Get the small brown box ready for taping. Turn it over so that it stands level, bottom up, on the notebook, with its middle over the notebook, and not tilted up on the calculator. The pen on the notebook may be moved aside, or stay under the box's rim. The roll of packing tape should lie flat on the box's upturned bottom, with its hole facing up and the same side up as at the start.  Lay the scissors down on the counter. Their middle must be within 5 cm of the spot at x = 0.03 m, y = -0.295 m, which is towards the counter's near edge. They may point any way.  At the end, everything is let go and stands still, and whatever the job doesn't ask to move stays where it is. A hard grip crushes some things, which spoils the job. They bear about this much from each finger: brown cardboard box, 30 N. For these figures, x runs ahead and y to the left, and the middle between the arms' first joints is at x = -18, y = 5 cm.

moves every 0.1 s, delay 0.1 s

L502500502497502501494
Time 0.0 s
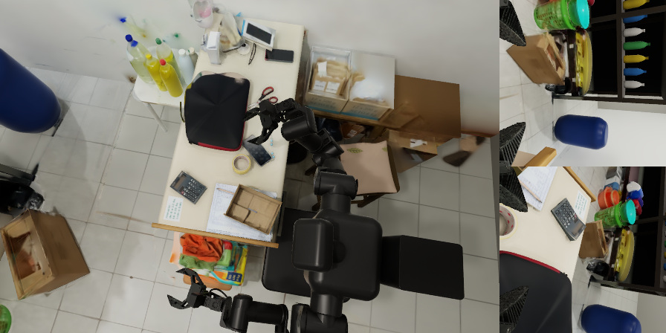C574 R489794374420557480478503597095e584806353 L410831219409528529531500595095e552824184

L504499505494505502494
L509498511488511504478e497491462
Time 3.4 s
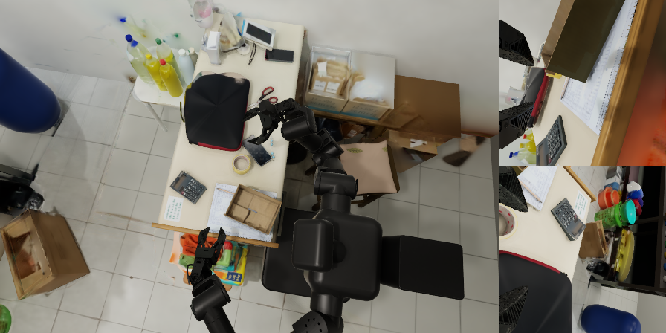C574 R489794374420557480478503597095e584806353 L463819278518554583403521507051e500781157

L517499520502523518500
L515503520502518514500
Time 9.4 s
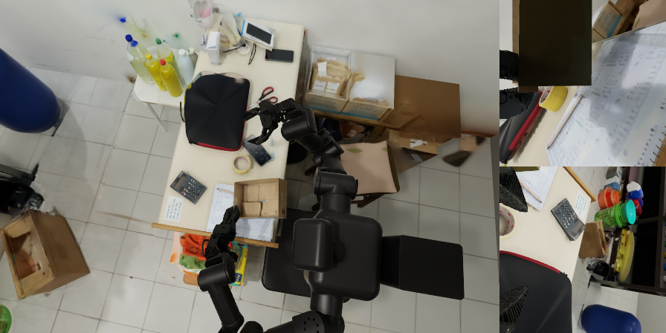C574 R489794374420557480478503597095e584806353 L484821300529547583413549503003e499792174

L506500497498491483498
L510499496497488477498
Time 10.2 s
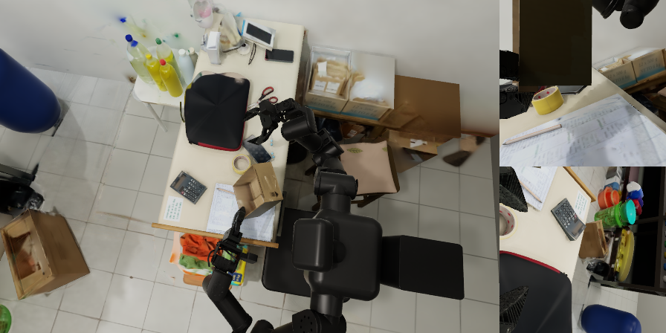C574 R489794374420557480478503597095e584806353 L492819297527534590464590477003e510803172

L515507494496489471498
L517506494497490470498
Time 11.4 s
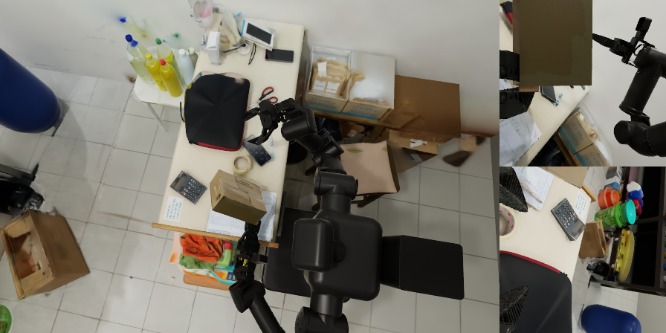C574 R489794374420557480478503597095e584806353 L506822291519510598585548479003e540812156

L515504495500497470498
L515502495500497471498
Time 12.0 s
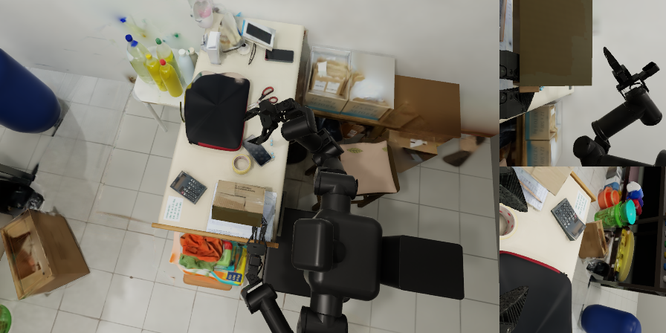C574 R489794374420557480478503597095e584806353 L513823289516500599599501484003e548811153

hold
hold
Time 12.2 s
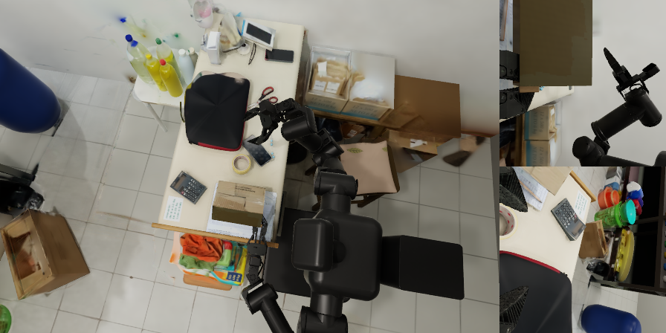C574 R489794374420557480478503597095e584806353 L513823289516500599599500484003e549811153

hold
L501506499
L501513499
L501520500
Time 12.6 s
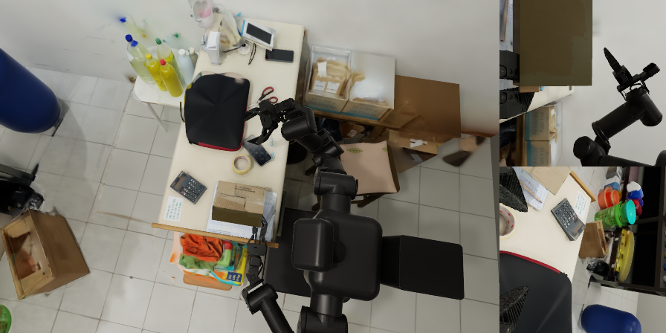C574 R489794374420557480478503597095e584806353 L513824289515500599599501485003e549811153

L502522501
L502517501
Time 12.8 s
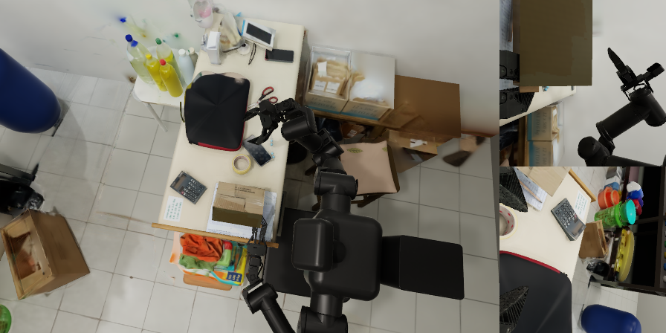C574 R489794374420557480478503597095e584806353 L513828289515500599599501485003e550812154

L502510501
L501503501500501499514
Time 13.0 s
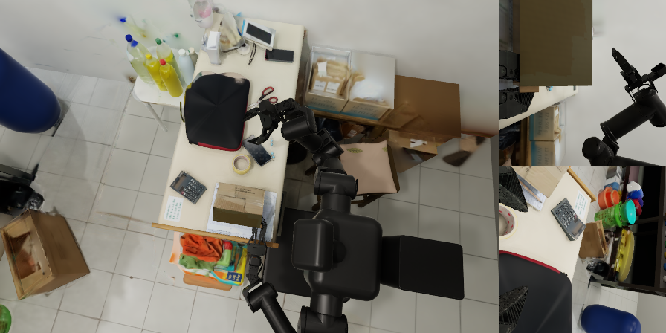C574 R489794374420557480478503597095e584806353 L513831289515501599599501485003e550813155

L502502501500501499512
L501501500500500500510
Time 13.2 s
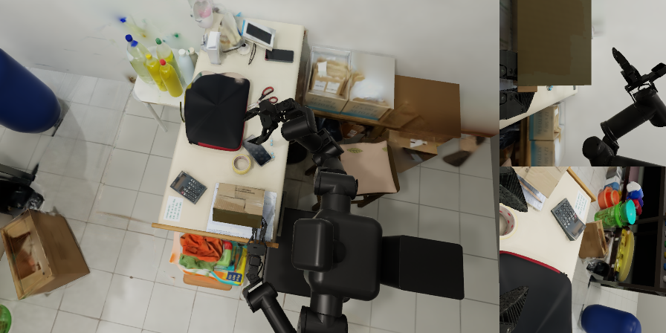C574 R489794374420557480478503597095e584806353 L513832289516500599599500484007e550813155

hold
hold
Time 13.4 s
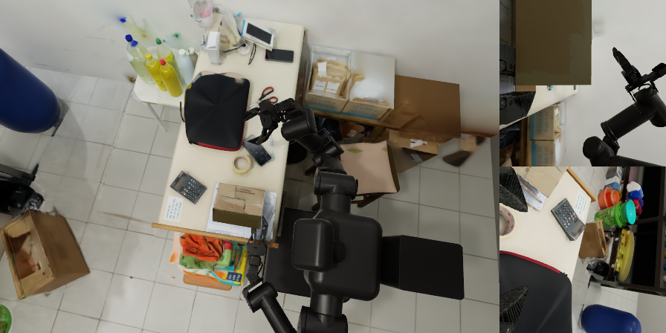C574 R489794374420557480478503597095e584806353 L513832289516501599599500484013e550813155

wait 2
L500503498498501500510
L500506495496501500509
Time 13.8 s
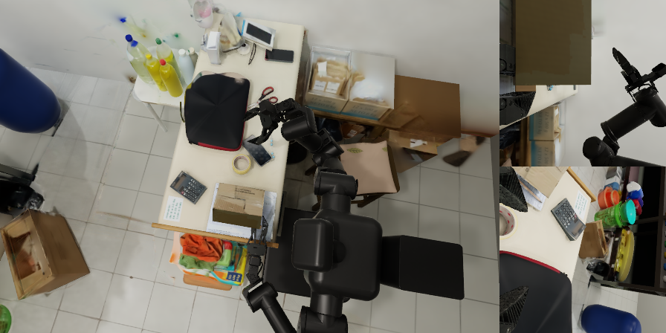C574 R489794374420557480478503597095e584806353 L513832289515500599599500485014e550813155

L498512488491500501530
L496516484488500503526
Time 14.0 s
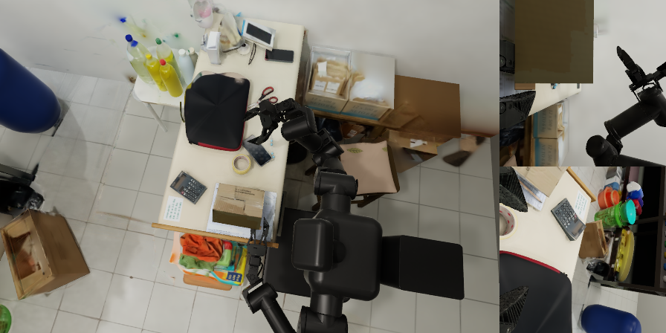C574 R489794374420557480478503597095e584806353 L513834288516505599599499484023e550812154

L495518481486500504534
L495518481486500503522
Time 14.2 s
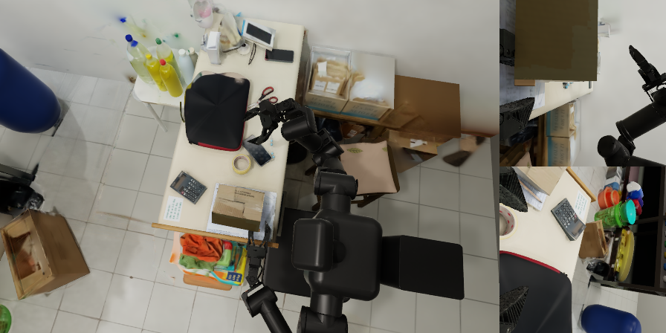C574 R489794374420557480478503597095e584806353 L513838284516514598599499484043e549809150

L494517481485500503516
L494518482485500503507
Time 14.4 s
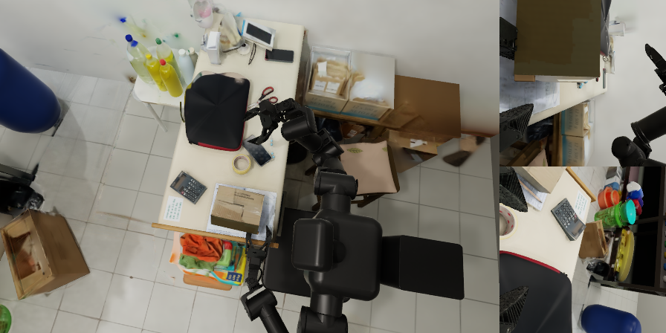C574 R489794374420557480478503597095e584806353 L512842280516525596599499484057e547807147

L495514483486500504500
L495512484486500504500
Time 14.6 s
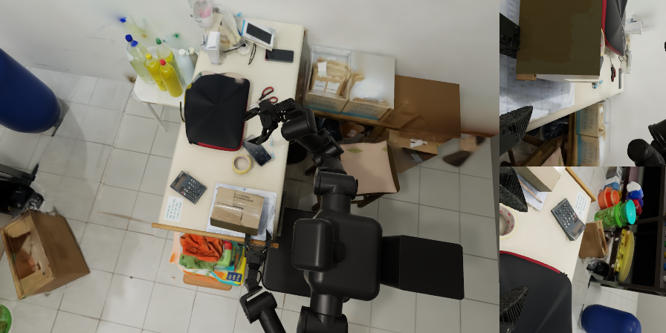C574 R489794374420557480478503597095e584806353 L512846276516535592599499484061e546804145

L496505489490500503500
L497500493494500502500
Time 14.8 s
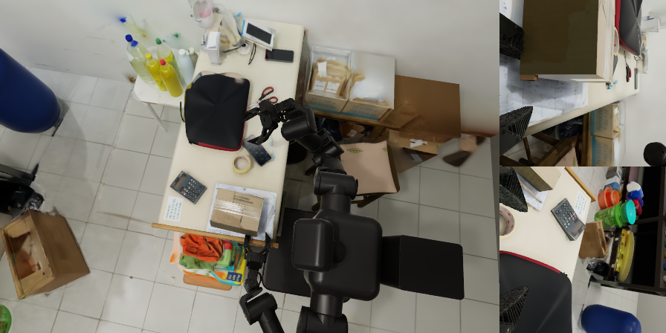C574 R489794374420557480478503597095e584806353 L511848273515544589599499484062e544802143

L498500496
L497499499
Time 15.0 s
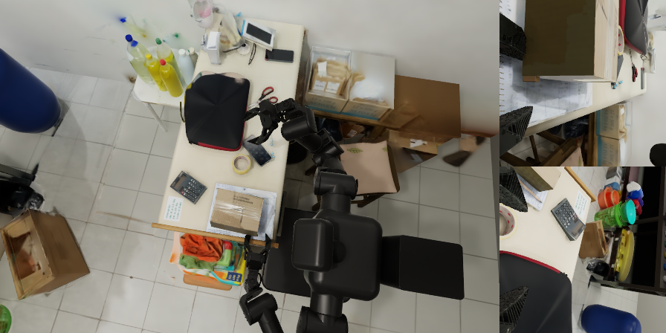C574 R489794374420557480478503597095e584806353 L511849272514547587599500484062e543801142

L497500500
L498500500
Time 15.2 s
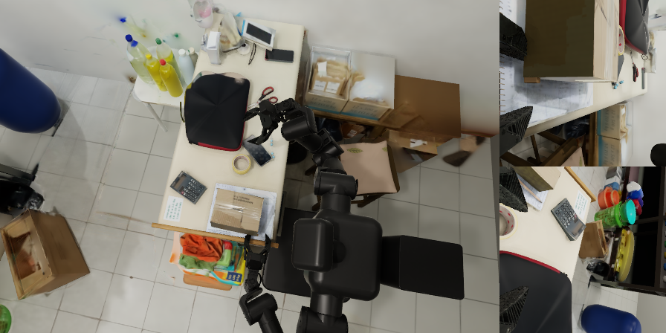C574 R489794374420557480478503597095e584806353 L511848272514547587599500484062e543801142

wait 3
L498500498
L499500496
L498500491
L499501488
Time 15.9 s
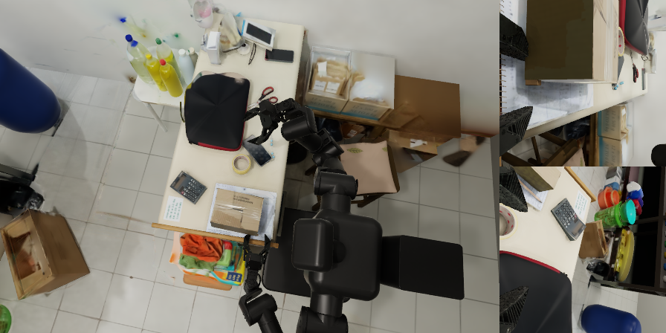C574 R489794374420557480478503597095e584806353 L510848271514547587599501484062e543800141

L498499484
L499497482
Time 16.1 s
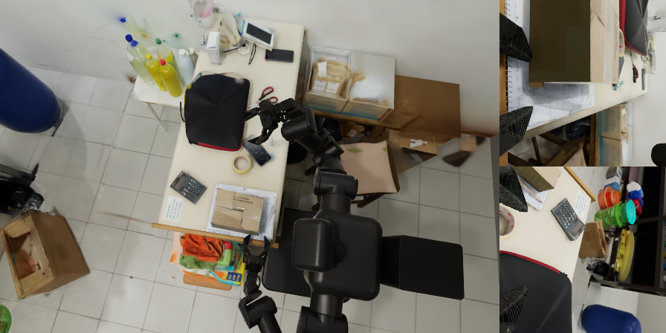C574 R489794374420557480478503597095e584806353 L509848269514547587599501484062e543799140

L498489478
L498482475
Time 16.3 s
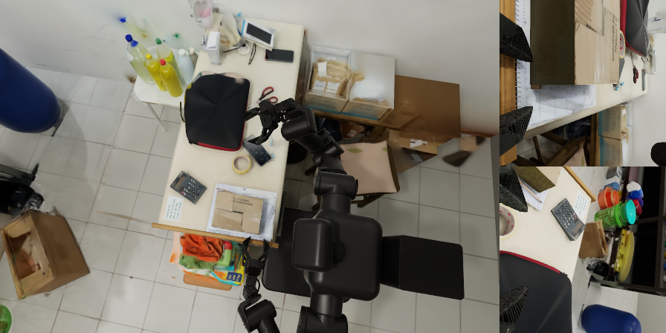C574 R489794374420557480478503597095e584806353 L509847265514547587599500484062e544795137

L496474469
L496470466
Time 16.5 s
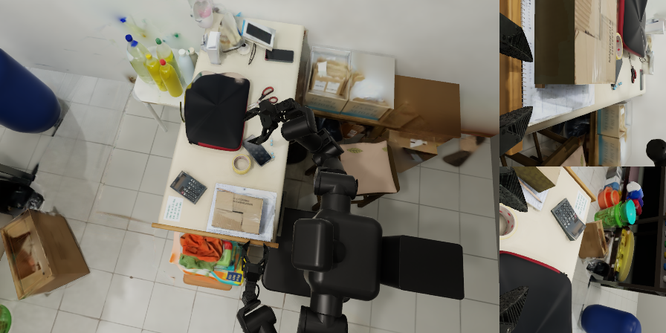C574 R489794374420557480478503597095e584806353 L508844262514547587599500484062e544792134

L495470466
L496471467
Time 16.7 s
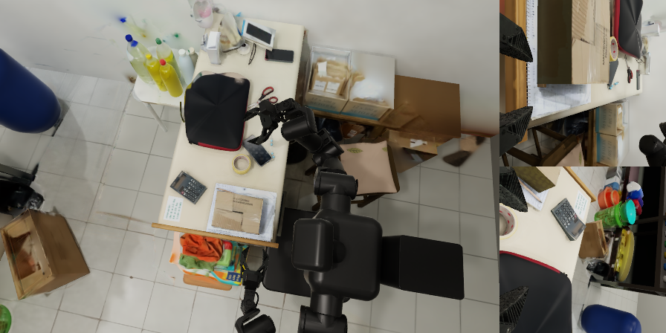C574 R489794374420557480478503597095e584806353 L507837255514547587599500484062e543782129

L498480475
L500489483
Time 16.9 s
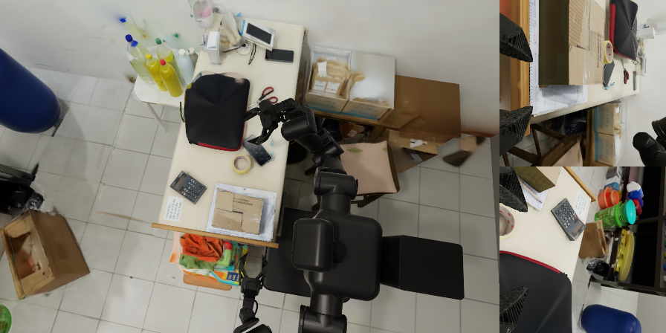C574 R489794374420557480478503597095e584806353 L505830248513547587599501485062e541767124

L502496492
L501500496
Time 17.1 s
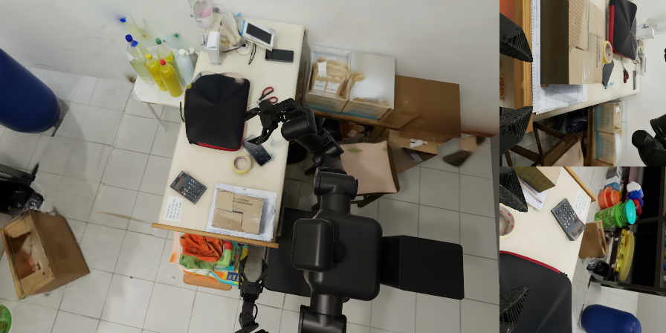C574 R489794374420557480478503597095e584806353 L505828245514547587599501484062e539760123

hold
hold
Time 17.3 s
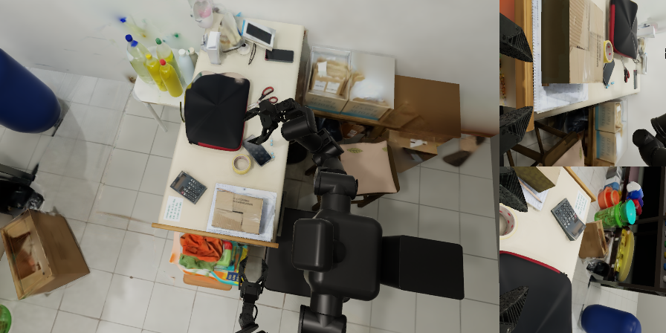C574 R489794374420557480478503597095e584806353 L506827245514547587599501484062e538758123

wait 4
R502503506501499498500
R505505513501498497500
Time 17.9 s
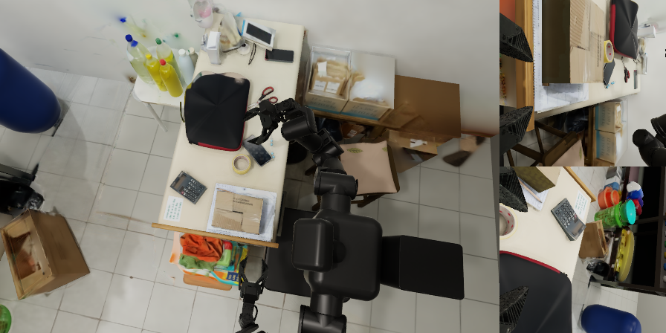C574 R489794374420557480477503597095e584806354 L506828244514547587599500484062e538758123

R511511528503497493500
R515516540504496490500e521476521
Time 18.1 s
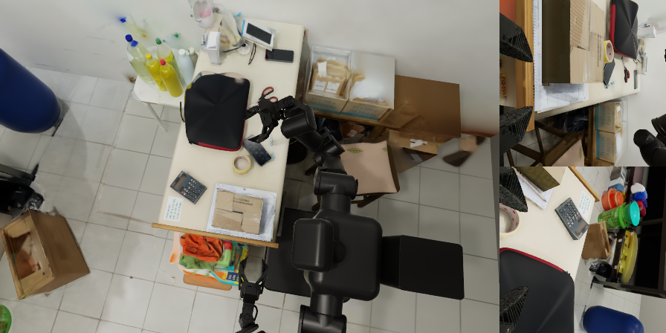C574 R490795377422559479475502597095e585804355 L506828244514547587599500484062e538758123

R520521551506495487492e524467527
R525523560507494485492
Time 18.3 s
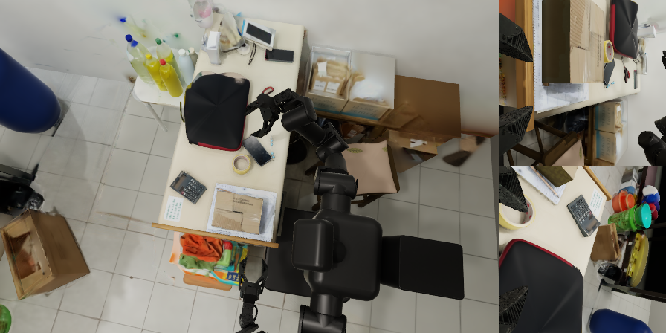C574 R493799385428565478471501596094e589800359 L506828244514547587599500484062e538758123

R525525562507493485488
R524525561506494485492
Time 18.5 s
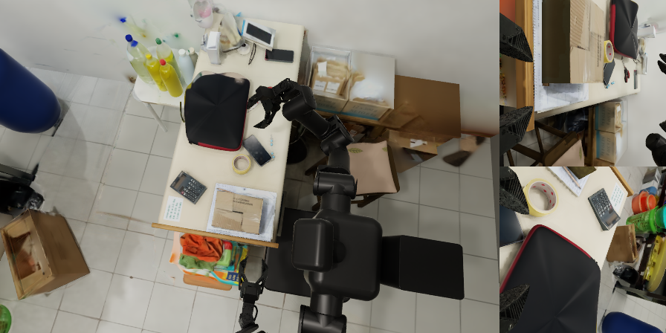C574 R497804397436573478466499594089e592793365 L506828244514547587599500484062e538758123

R524524560506494485491e506454527
R524524559506493485494e502449527
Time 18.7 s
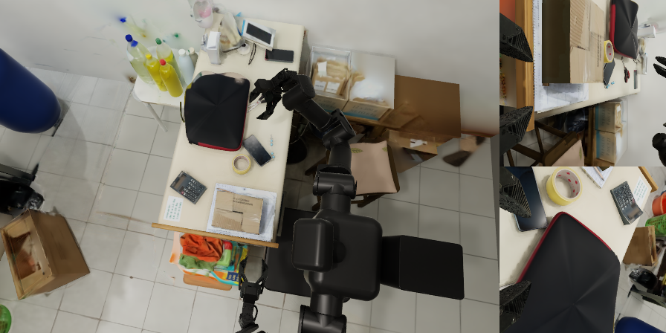C574 R502809409444580478461498592083e592786369 L506828244514547587599500484062e538758123

R527524562507493483492
R526525561507494483494
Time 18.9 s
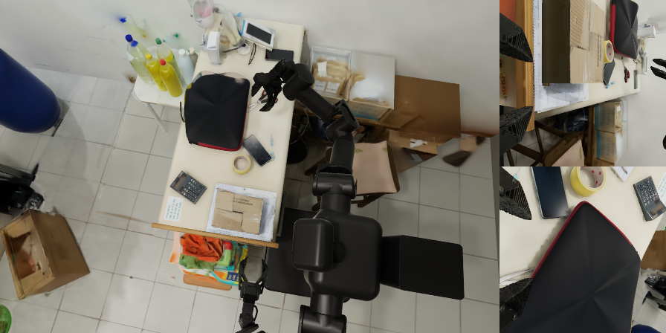C574 R506813421454586479456498590079e592776374 L506828244514547587599500484062e538758123

R522525557507494485493
R520524553506494487495
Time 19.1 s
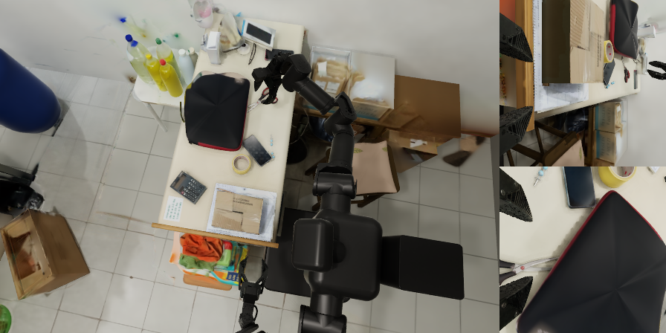C574 R511819432465592481451499587074e588768378 L506828244514547587599500484062e538758123

R517527541505497490495
R516529538505498492500e453499501
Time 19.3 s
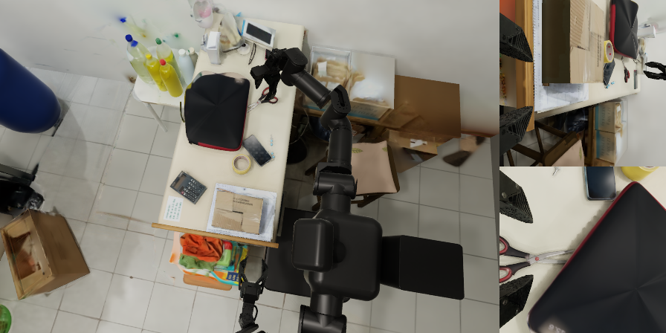C574 R514825439473594482447501585071e581761380 L506828244514547587599500484062e538758123

R507532525504499496500e459513497
R496535512e463517495
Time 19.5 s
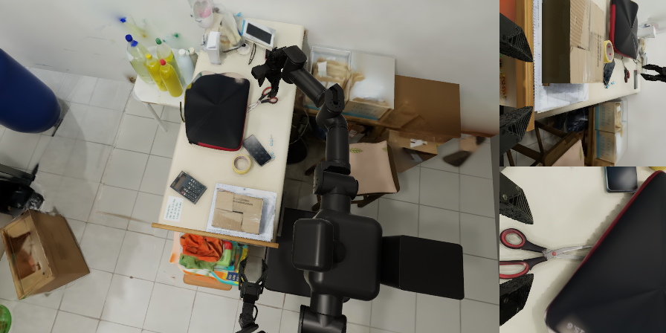C574 R517829444477596485447501585070e577760381 L506828244514547587599500484062e538758123

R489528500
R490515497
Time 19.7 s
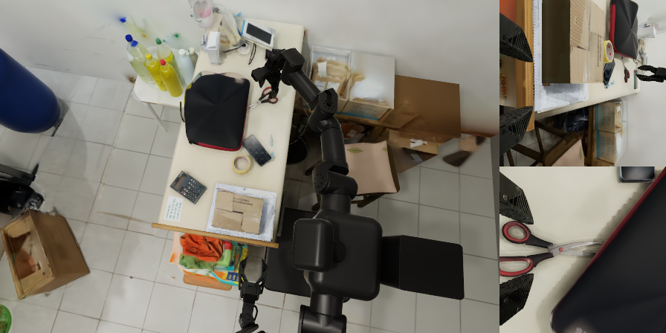C574 R518838447479597486446500584069e570764380 L506828244514547587599500484062e538758123

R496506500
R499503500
